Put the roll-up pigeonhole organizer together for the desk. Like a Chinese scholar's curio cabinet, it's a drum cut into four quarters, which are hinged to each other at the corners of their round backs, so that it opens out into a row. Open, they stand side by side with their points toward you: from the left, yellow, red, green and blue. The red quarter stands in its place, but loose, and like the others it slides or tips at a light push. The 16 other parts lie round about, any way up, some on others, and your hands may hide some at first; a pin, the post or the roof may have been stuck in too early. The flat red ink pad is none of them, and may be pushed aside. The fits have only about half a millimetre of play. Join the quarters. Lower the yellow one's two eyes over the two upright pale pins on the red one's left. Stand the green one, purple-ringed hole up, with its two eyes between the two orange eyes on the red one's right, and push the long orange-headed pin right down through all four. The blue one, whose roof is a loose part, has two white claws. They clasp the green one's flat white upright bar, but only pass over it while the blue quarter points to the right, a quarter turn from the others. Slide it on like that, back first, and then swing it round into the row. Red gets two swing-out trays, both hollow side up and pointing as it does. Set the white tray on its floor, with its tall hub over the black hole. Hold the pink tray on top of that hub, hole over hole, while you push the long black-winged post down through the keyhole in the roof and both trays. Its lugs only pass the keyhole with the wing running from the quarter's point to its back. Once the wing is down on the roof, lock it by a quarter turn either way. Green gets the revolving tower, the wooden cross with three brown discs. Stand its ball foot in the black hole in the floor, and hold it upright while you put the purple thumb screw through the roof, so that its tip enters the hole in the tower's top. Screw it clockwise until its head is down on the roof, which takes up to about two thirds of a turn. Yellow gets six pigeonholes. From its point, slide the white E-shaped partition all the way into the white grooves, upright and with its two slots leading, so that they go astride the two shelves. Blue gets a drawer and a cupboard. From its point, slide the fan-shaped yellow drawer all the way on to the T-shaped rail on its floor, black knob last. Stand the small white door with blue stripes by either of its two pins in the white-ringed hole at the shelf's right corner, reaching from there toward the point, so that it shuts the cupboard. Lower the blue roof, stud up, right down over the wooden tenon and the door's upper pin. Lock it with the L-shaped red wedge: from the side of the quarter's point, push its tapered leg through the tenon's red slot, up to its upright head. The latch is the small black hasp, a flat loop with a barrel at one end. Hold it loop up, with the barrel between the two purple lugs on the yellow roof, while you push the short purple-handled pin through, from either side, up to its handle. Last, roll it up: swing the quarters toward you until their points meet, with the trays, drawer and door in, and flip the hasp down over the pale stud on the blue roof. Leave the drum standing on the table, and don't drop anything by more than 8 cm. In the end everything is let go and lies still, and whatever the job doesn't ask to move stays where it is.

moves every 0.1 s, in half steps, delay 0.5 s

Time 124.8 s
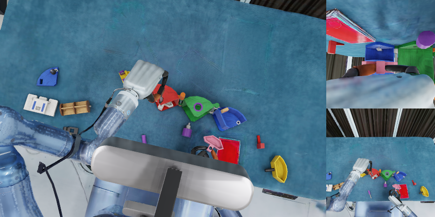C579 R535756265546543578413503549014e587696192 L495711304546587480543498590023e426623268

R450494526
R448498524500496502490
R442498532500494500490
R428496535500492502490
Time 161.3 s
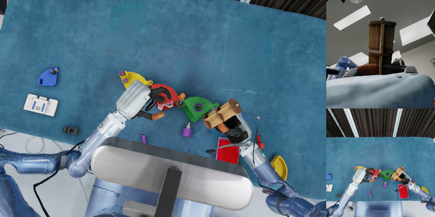C579 R536714283427433511487530594003e593674214 L499714292587545480541456580045e391684252

R510502490479500533500 L522526479544520533500
R510502490477500536500 L522538479547520535500
R510502492476500538500 L522546479550520538500
R510502492476498538500 L523558474548520538500
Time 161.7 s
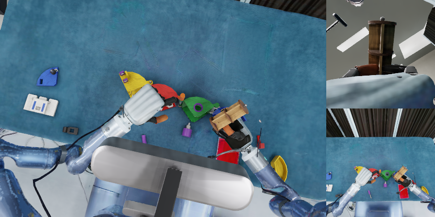C579 R540713281444420521476540588003e592675213 L503715288569572491564445554045e394678257

R508502490476498538500 L524566472547522536500
R510502490476500540500 L525576474547522536500
R510502490475500543500 L525582474547520536500
R512502489471500545500 L524586472547520536500
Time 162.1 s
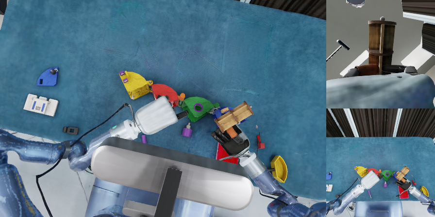C579 R543713280464413534466546582003e592677212 L507720285551585509581449529045e397676261

R512502489469500546500 L524590470545520537500
R516502490468500548500 L524588472543520535500
R518500490468500550500 L524586472540518534500
R518498490469500552500 L521572475535516529500
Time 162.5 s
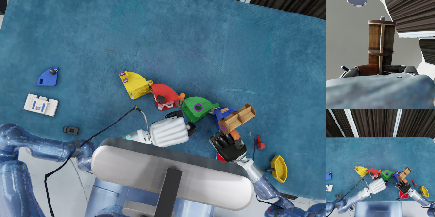C579 R545713279489414549451548573003e592679211 L511734281530588536595468500045e405678264

R518498490467500553500 L517564476526512523500
R520500489466502551500 L513546483518508516500
R522500489468502550500 L509536486513506513500
R522500489470500548500 L506520492508504506500
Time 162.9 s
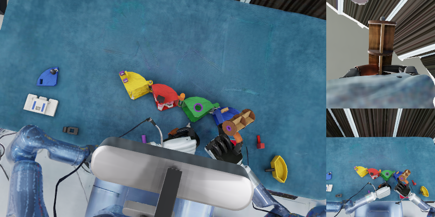C579 R548713276521432570432541561003e593678210 L516752277514574566598501479045e415686264

R522498489471500545500 L503510493
R518498490476500538500 L500504498
R516498490480500531500
R513498493484500522500
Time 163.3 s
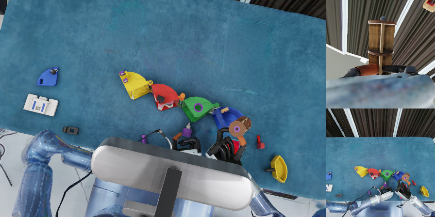C579 R550713275540460582420527553003e594675209 L519761274510565576595516474045e420691262

R509498496489500515500
R506500499495500507500
hold
hold
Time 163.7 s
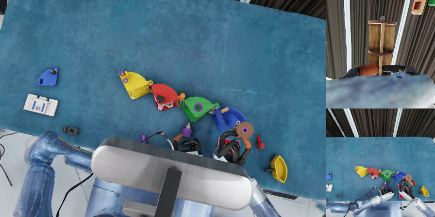C579 R554713273548491587413510549003e596670208 L519763273509563577595519473045e422692261

hold
hold
L500504502
L501510504
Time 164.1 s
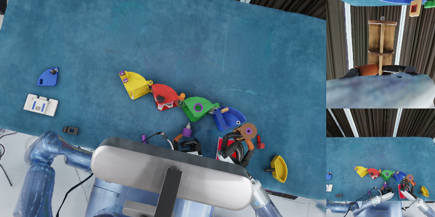C579 R556713272548501588412505548003e597668208 L519763273509563577595519473045e422692261

L501510504
L501510504
L501510506
L501508504
L501508504
L501512504
